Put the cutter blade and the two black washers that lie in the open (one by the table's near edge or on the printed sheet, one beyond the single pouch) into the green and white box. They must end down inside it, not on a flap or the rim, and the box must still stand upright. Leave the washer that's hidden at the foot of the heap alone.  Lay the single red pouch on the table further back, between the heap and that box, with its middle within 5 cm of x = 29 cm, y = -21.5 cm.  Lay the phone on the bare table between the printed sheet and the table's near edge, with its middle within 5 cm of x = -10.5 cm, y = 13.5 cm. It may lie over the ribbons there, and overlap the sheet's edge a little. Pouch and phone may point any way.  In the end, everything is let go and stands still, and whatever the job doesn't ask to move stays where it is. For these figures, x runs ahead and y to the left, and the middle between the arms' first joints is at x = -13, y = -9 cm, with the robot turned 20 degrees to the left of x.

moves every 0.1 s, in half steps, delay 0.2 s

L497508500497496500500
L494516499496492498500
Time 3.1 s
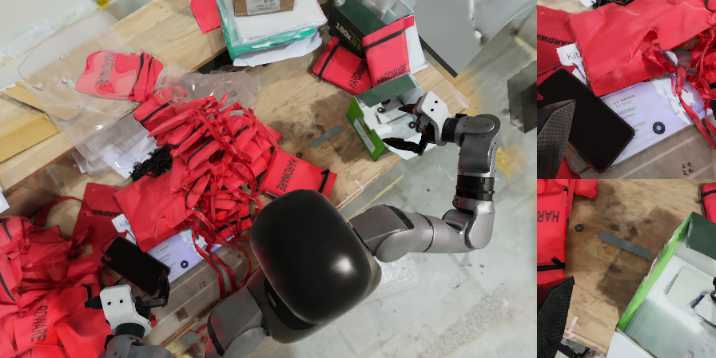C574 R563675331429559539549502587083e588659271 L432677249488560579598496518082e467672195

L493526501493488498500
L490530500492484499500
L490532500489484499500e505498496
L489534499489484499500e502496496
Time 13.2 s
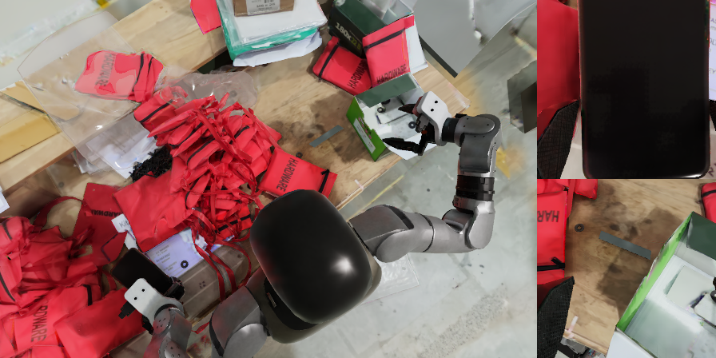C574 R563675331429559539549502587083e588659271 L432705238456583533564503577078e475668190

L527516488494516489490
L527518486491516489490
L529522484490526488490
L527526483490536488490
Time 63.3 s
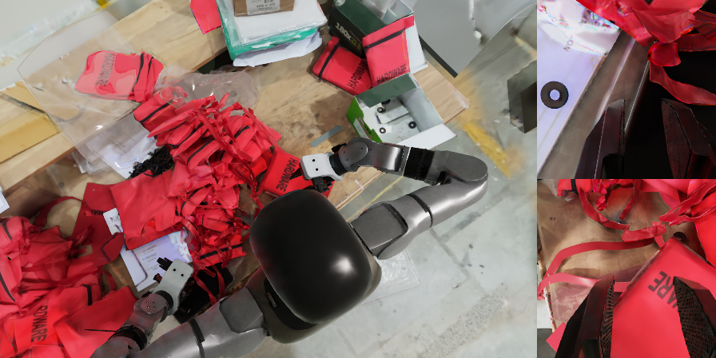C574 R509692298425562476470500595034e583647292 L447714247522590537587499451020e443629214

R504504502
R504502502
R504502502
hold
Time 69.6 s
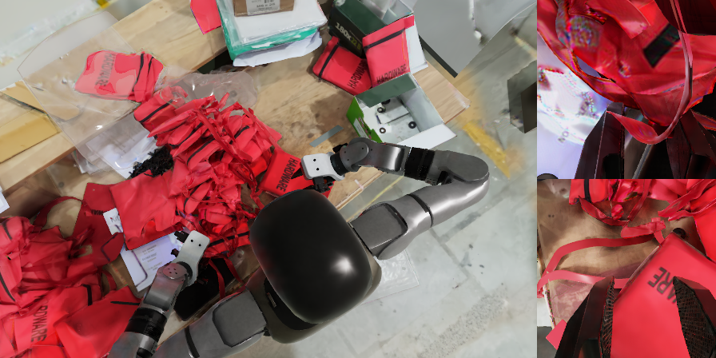C574 R509692299425562477471500596034e583646292 L455717261519592535590498456021e442646209

L506490521507502499500
L506490521507504499500
L508490522507502499500
L508490522508502501500
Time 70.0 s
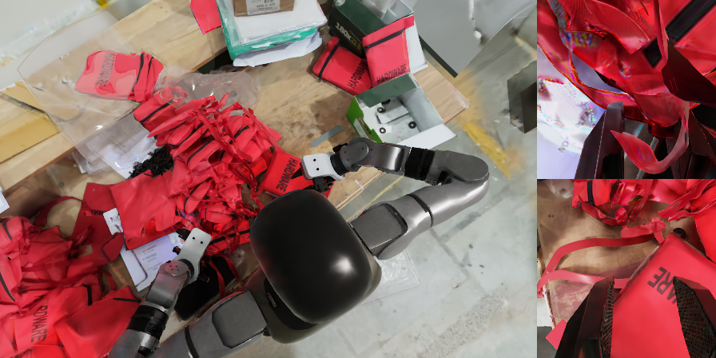C574 R509692299425562477471500596034e583646292 L456717262519592535590497456021e442648210

L505490519508502501500
L504490517508502501500
L504490517507502499500
L504488517507502499500
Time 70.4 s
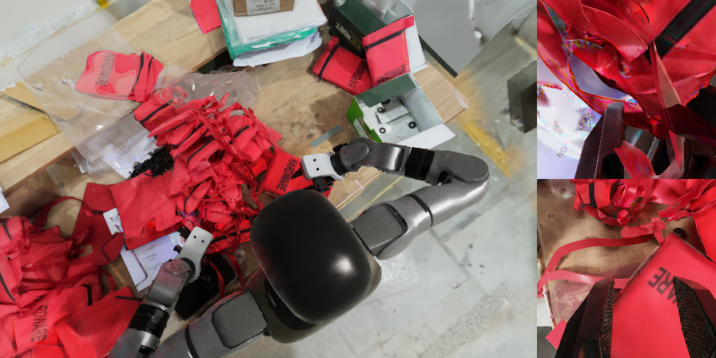C574 R509692299425562477471500596034e583646292 L456717263519592535590497457021e442649210

L504488517507502499500
L503490516507502499500
L503492513507502499500
L502494509
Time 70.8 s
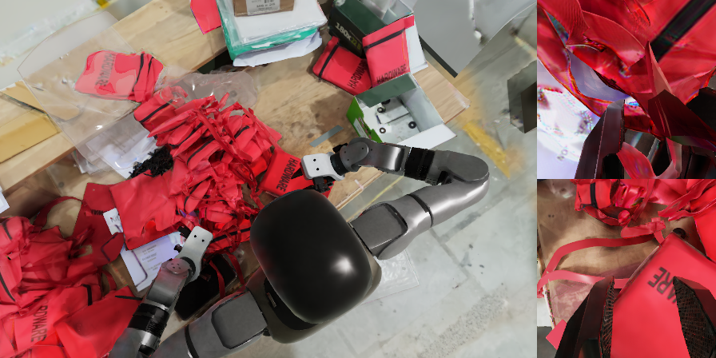C574 R509692299425562477471500596034e583646292 L457716264520591536590498456021e442649210

L499496506
hold
hold
hold
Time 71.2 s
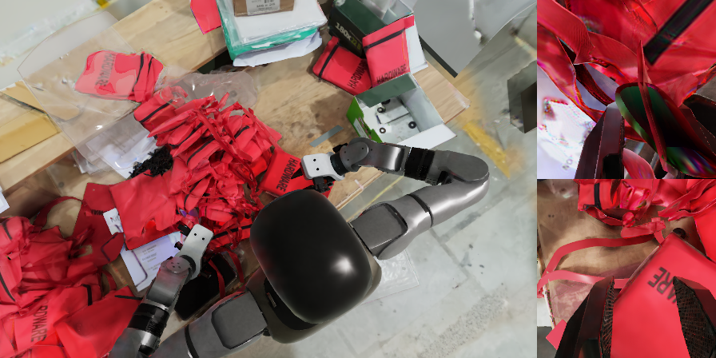C574 R509692299425562477471500596034e583646292 L457715265521590538590498455021e442649210

hold
hold
hold
hold
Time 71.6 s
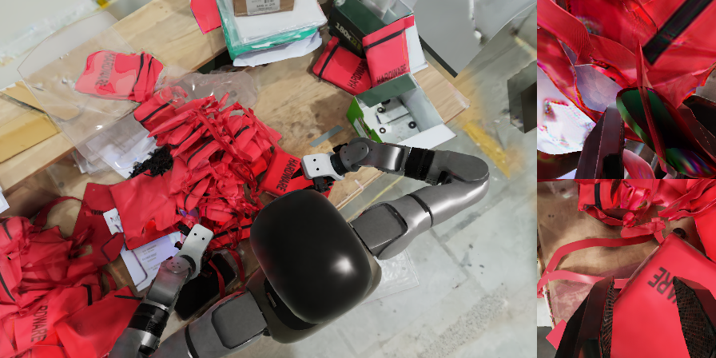C574 R509692299425562477471500596034e583646292 L457715265521590538589498455021e442649210

hold
hold
hold
hold
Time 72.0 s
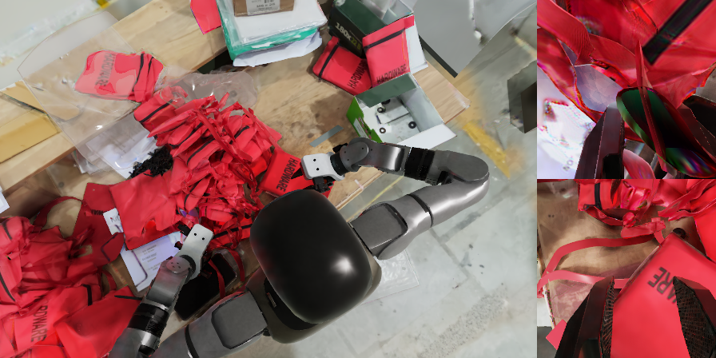C574 R509692299425562477471500596034e583646292 L457715265521590538589498455021e442649210

L501502502
L504502507
L506502511
L509500514
L509498511
L509498508
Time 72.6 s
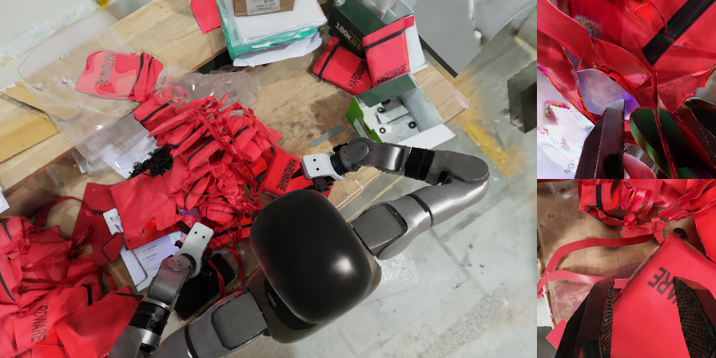C574 R509692299425562477471500596034e583646292 L457716266520591537590498456021e441650211

L506492501
L502486496
L497472487
L494464479
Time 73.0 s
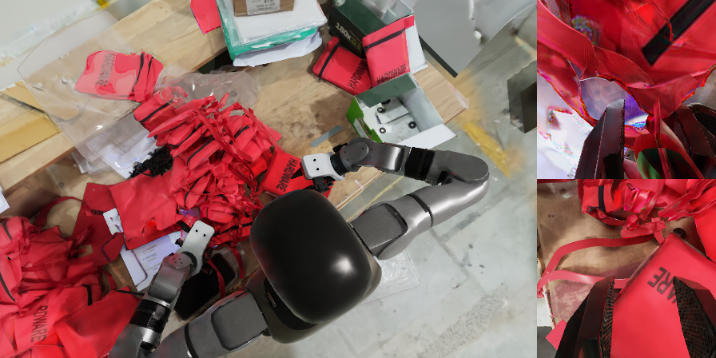C574 R509692299425562477471500596034e583646292 L457715267519591538590499455021e441648211

L493456475
L495450478
L497462490506500495500
L501476504511498494500
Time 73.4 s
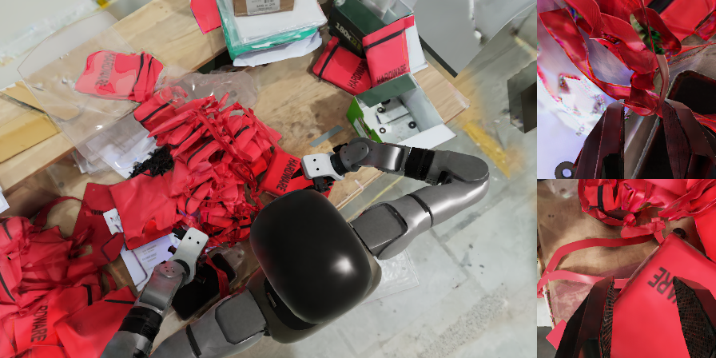C574 R509692299425562477471500596034e583646292 L454709260518592534589500454021e443636212

L503494500508494494500
L495498488500494497500
L494500487500494497500
L493502485e505498491
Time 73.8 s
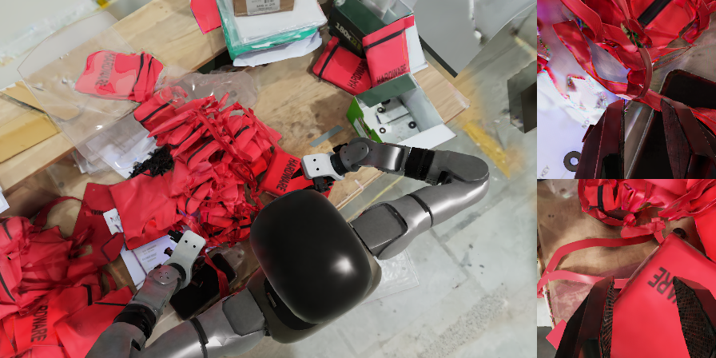C574 R509692299425562477471500596034e583646292 L455705261521589540588500453021e445625216

L493502485e503502487
L494506479497498497500
L497510471493498495500
L495504478
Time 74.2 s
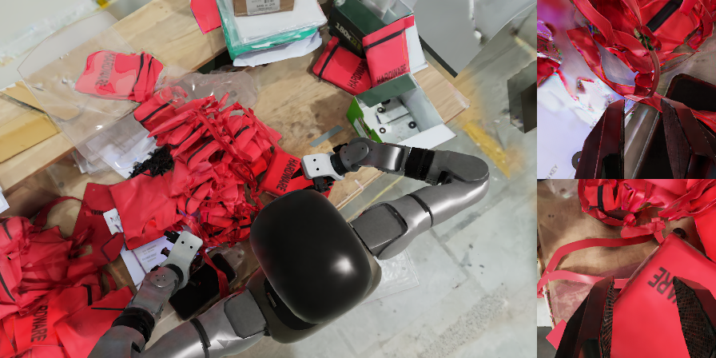C574 R509692299425562477471500596034e583646292 L454704260521588543589501455021e445624215

L493502482
L493502482499496498500
L493504485
L494504487
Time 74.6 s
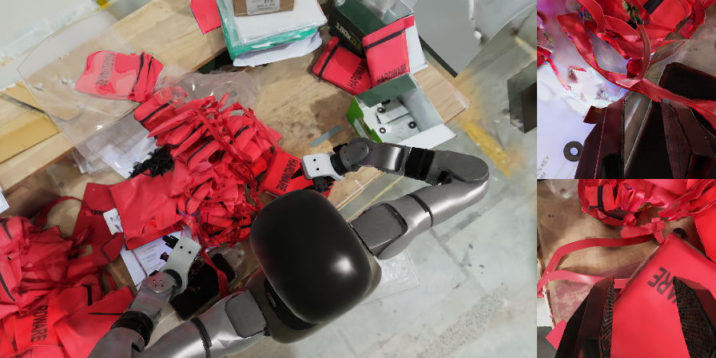C574 R509692299425562477471500596034e583646292 L454703259522588543589500454021e446623216

L494504489e501504489
L495504491e501504489
L497510487494496499500
L502514480490496498500
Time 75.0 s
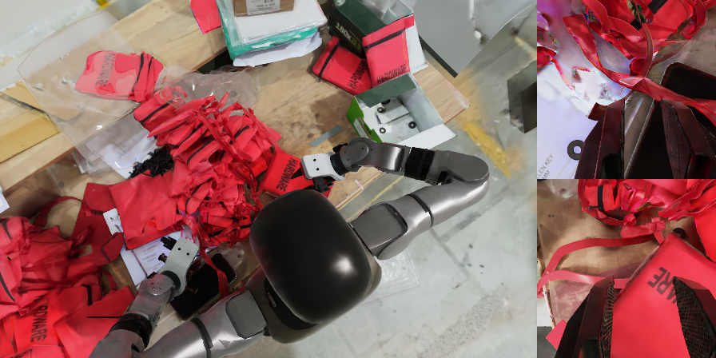C574 R509692299425562477471500596034e583646292 L452702260521586545589502454021e446623215

L499506493
hold
hold
hold
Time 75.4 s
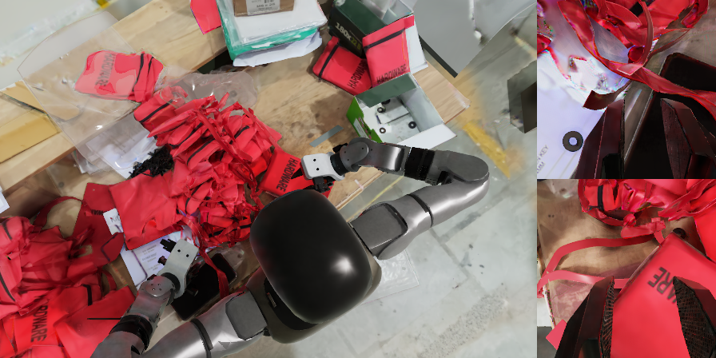C574 R509692299425562477471500596034e583646292 L453704257522588542590499456021e446623214

hold
L493506498502500499506
L486514496502500499506
L478520495503500500506
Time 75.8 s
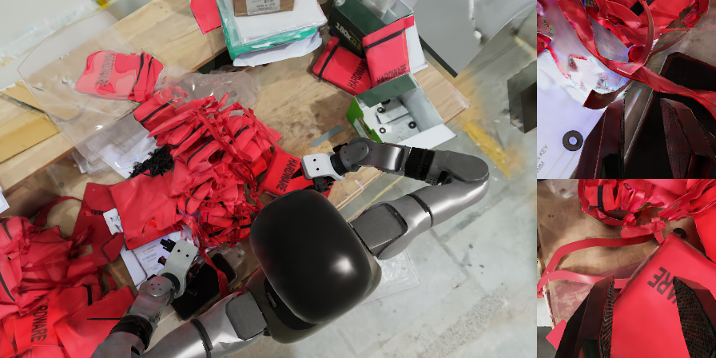C574 R509692299425562477471500596034e583646292 L453704257522588542590498456023e446624214

L474522493
L471522493501502502500
L471522493502504499500
L468520490
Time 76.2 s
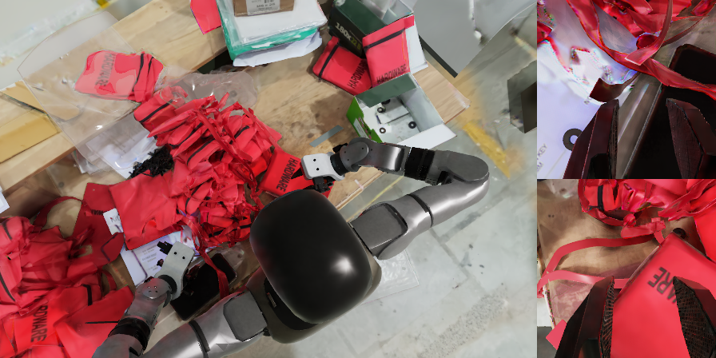C574 R509692299425562477471500596034e583646292 L450708256523587543590498456028e444628213

L467516488503504500500
L467514485503504500500
L473512489
L474508487503504500500
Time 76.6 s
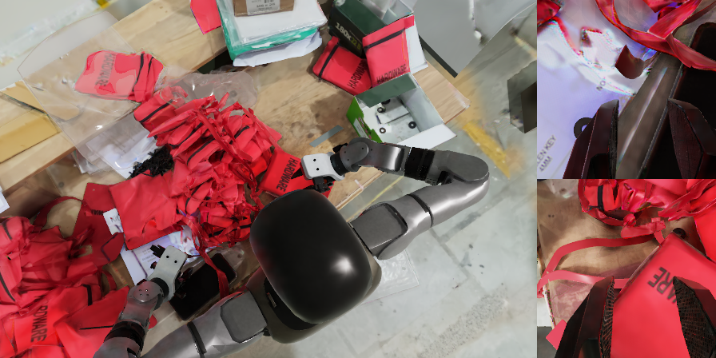C574 R509692299425562477471500596034e583646292 L445711254526586544589497454028e443632212

L474504487
L474502487504502502500
L478502489
L481502490503502500500
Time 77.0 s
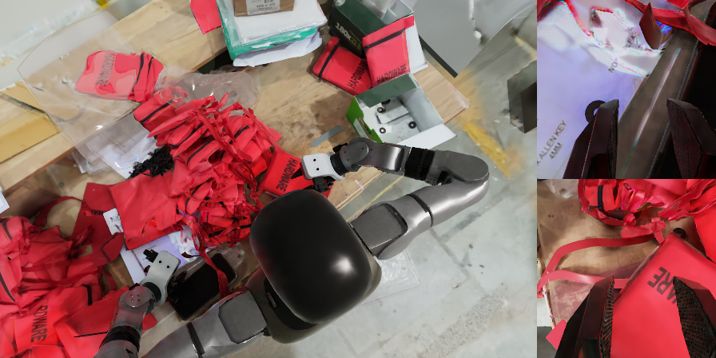C574 R509692299425562477471500596034e583646292 L441713252527585545588497452028e443635211

L482502491
L482500491
L484498490
L487498490501502502500
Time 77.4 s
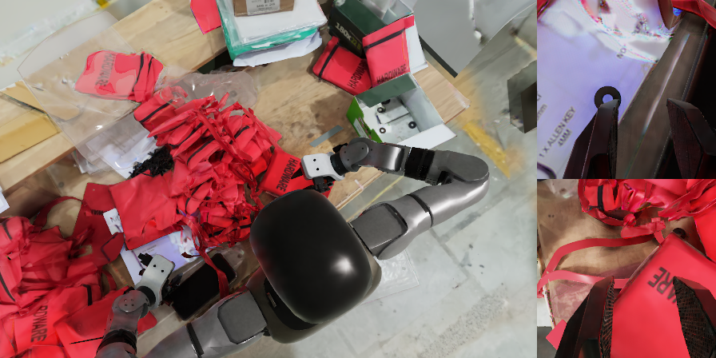C574 R509692299425562477471500596034e583646292 L439713251528585546587497452028e443636211

L487498490
L486498493
L486498493
L488498492
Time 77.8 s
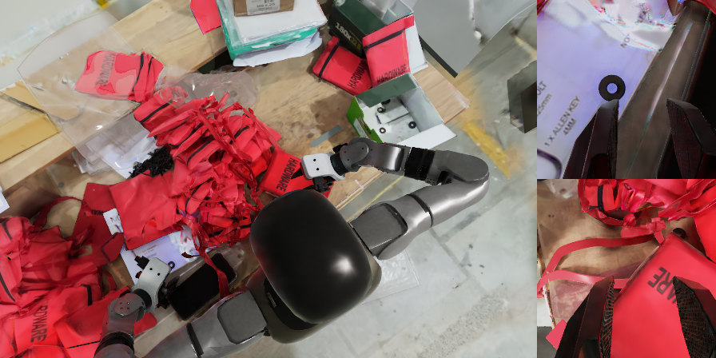C574 R509692299425562477471500596034e583646292 L438713250528584546587498451028e443637210

L488498492
L489498493
L488498495
L488496495
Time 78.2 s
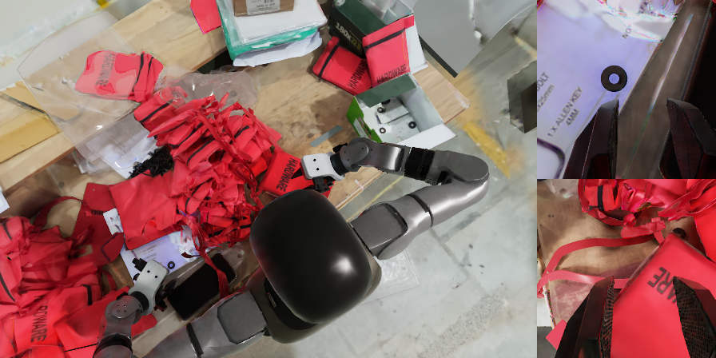C574 R509692299425562477471500596034e583646292 L437713248528584545587498450028e443637210

L486496493
L488496495
L486498493
L488498495
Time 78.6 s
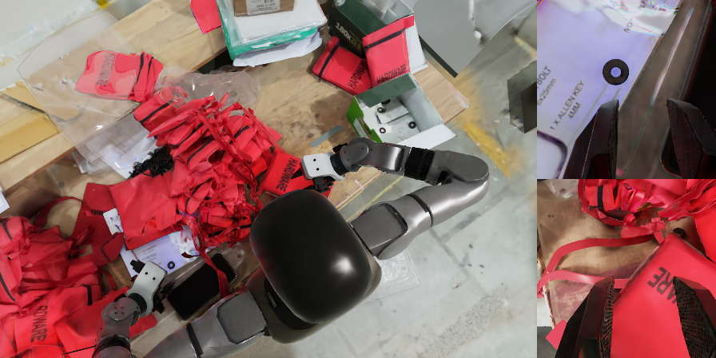C574 R509692299425562477471500596034e583646292 L435713247529584545587498450028e443637210

L489498496
L490498498
L493498498
L494498499
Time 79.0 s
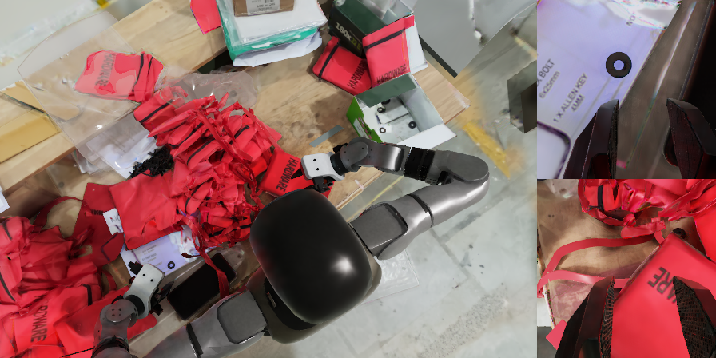C574 R509692299425562477471500596034e583646292 L435713247529584545586498450028e443637210

L494498499
L493498501
L493498501
L494498499
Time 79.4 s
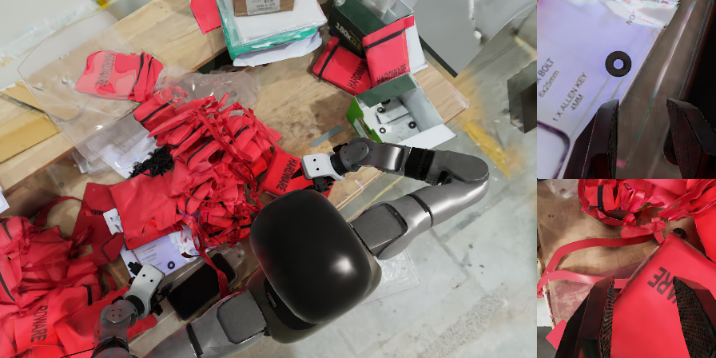C574 R509692299425562477471500596034e583646292 L435713247529584545587497450028e443637210

hold
hold
hold
L500500510
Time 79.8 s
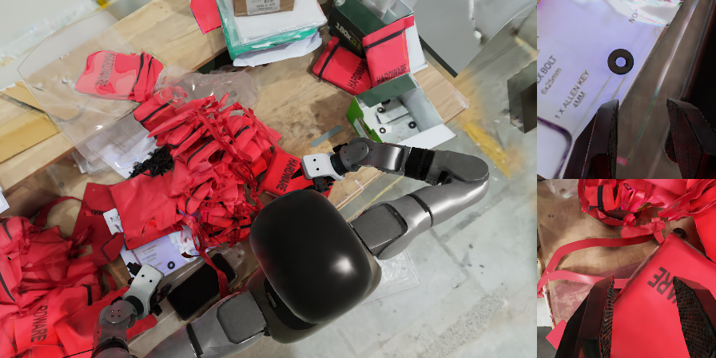C574 R509692299425562477471500596034e583646292 L434713246528584546587498451028e443637210

L501502520
L504508527
L507512531
L507512525
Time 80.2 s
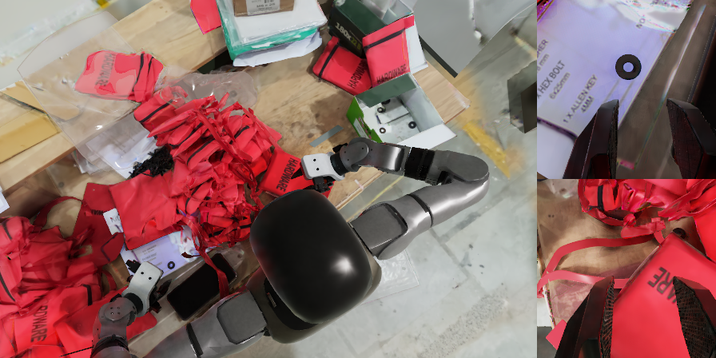C574 R509692299425562477471500596034e583646292 L433713249527584547587499452028e442638210

L506514521
L506518521
L506520516
L505518509
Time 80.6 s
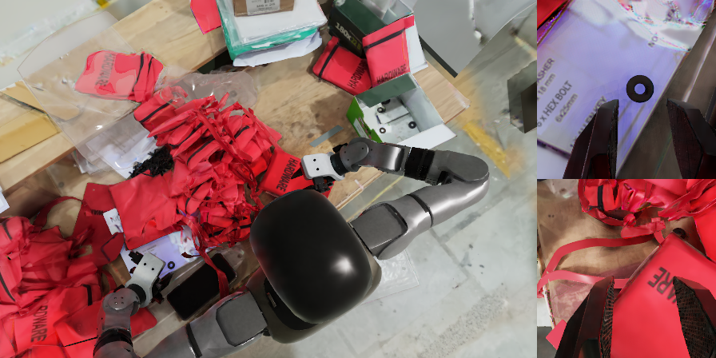C574 R509692299425562477471500596034e583646292 L434715253527584546587498452028e442641210

L500514503
L500510503
L500506503501502502472
L501504502501502502472
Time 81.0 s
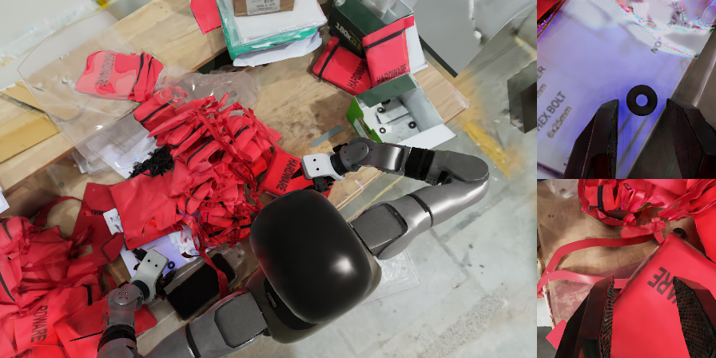C574 R509692299425562477471500596034e583646292 L435717254528584546587497451028e442644210

L507506499500502500484
L507504499500502500484
L507504499499502498484
L504490499
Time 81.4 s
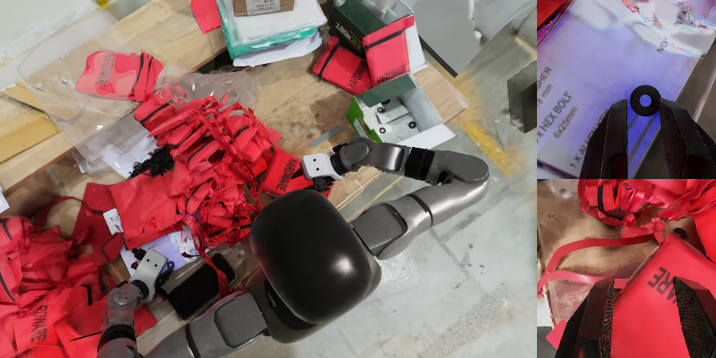C574 R509692299425562477471500596034e583646292 L434717255527584547587499451017e442644210

L504476499
L503450500
L499428506
L503444510
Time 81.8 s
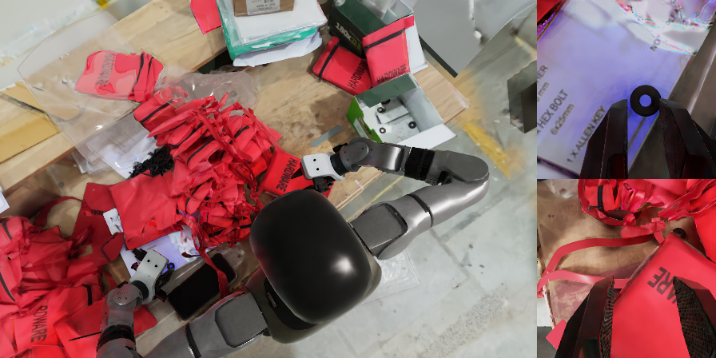C574 R509692299425562477471500596034e583646292 L434714253527586544587498450017e442641211

L506470513506500498490
L505492512506498498490
L499494506
L498494504
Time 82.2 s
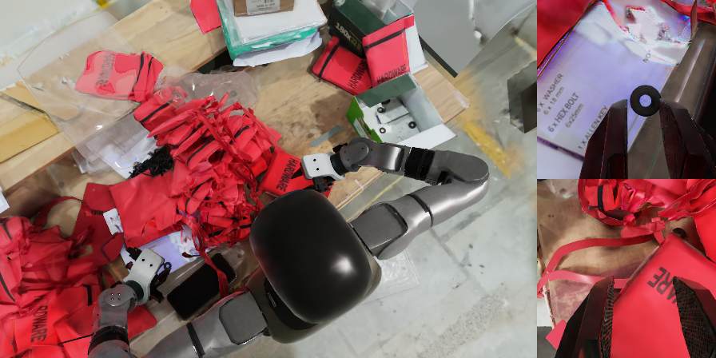C574 R509692299425562477471500596034e583646292 L435708254528585545587498450017e443634211

L498494504
L498496504
hold
hold
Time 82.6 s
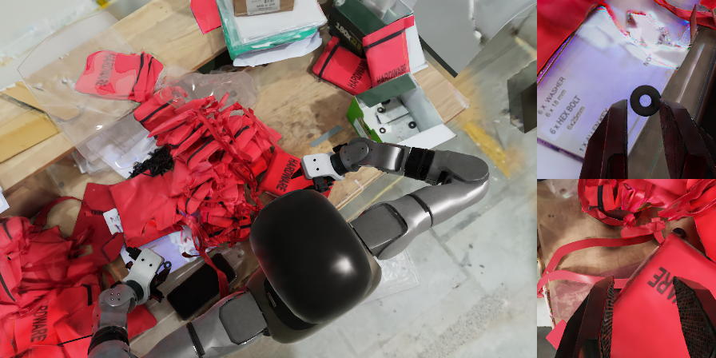C574 R509692299425562477471500596034e583646292 L435708254528584546587498451017e443634211

hold
L502498496502504499490
L504498492504508499490
L510496481507514496490
L516498472508520494490
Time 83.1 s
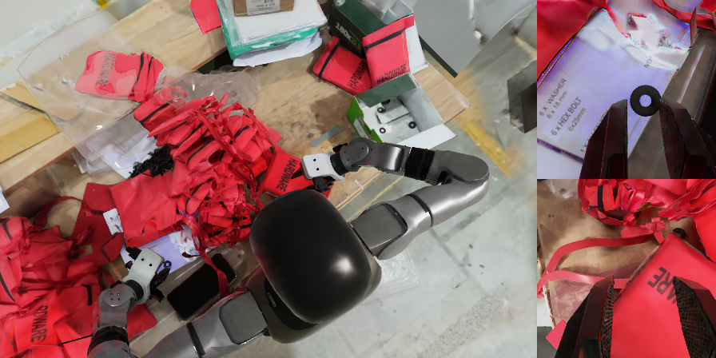C574 R509692299425562477471500596034e583646292 L435707255529583547586499450017e443634211

L516496472508520494490
L517496473509522492490
L522496469509524492490
L523496468510526490490
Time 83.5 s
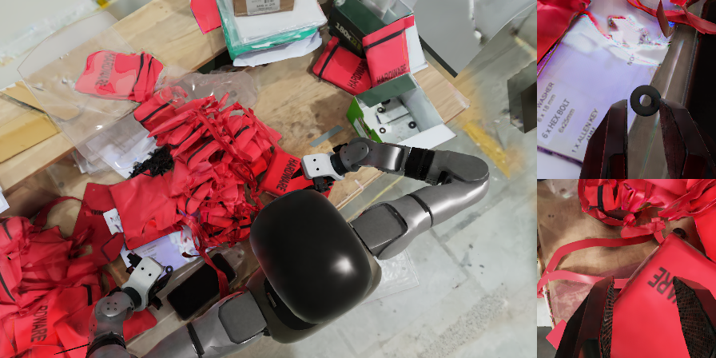C574 R509692299425562477471500596034e583646292 L437706251536580548581499441017e443635211

L517498473505520493490
L519498476506520492490
L524498473506522492490
L528498472507526489490
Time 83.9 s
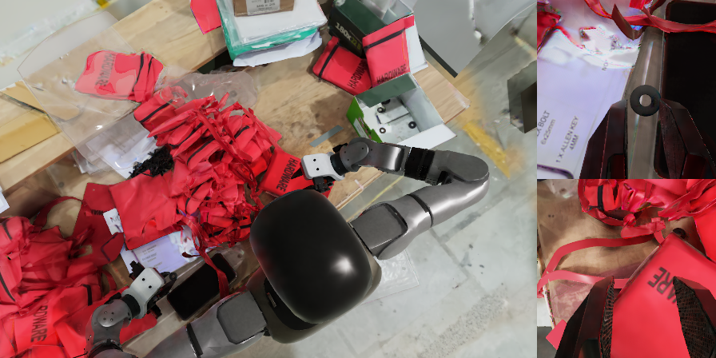C574 R509692299425562477471500596034e583646292 L441705247546575548572499431017e442638210

L522498477504520492490
L525498480504520492490
L529494482505522491490
L533496481507526489490
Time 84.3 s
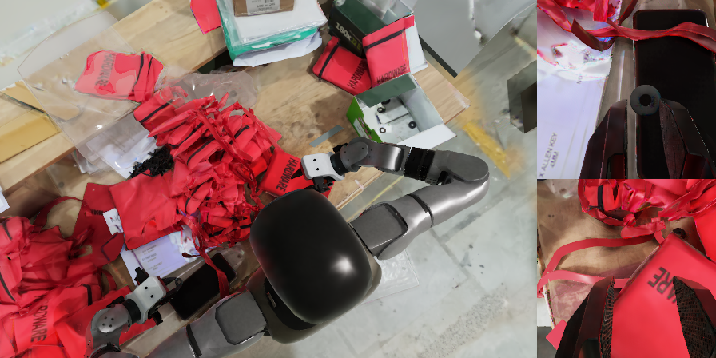C574 R509692299425562477471500596034e583646292 L445704244556570544563499422017e442641209

L527496483504520492490
L527496488502520493490
L529496492502520493490
L536494494504524492490
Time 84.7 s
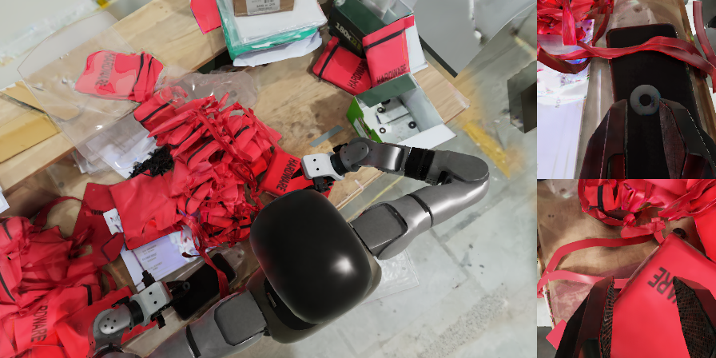C574 R509692299425562477471500596034e583646292 L449703242564566540553499415017e442643209

L540494495502524490490
L530496496502518493490
L528498500501514494490
L529498504499512496490
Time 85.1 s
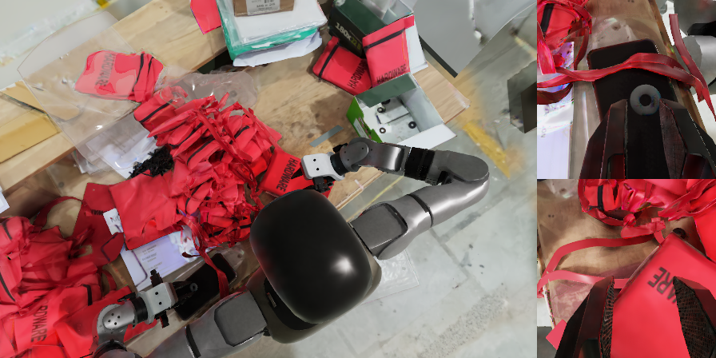C574 R509692299425562477471500596034e583646292 L454701242571562533542499409017e442643209

L535498508499514496490
L533498509499516496490
L535498508499516496490
L532496507499514496490
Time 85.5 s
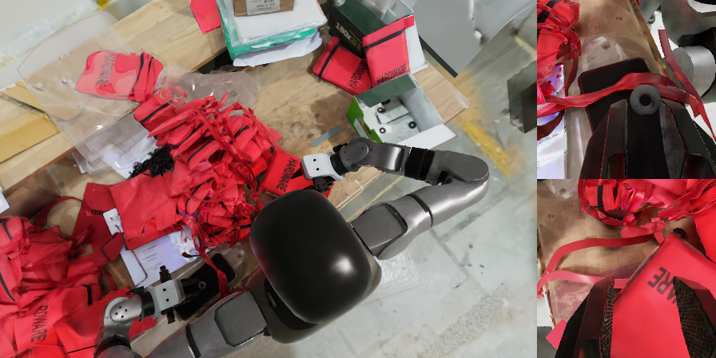C574 R509692299425562477471500596034e583646292 L459701243575560528535499406017e442643210

L533496509499512496490
L530496514499510498490
L531498516500510500490
L531498516500510500490
